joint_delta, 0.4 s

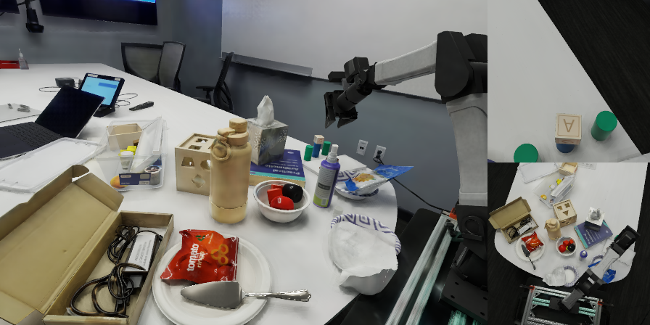R joints -32 122 101 -20 2 -1, 479 -305 162, 63 -43 -65, -53 -84 3, 47. Camera 74 569 429, 62 -65 -44, -70 -71 7

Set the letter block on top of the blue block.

R500492506494503503501
